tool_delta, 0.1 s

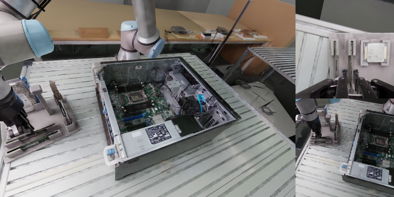R -314 443 206, 1 100 0, -60 0 80, 16. Camera 500, 13 73 67, 98 -18 0

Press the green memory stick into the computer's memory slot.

R500503500500500500500
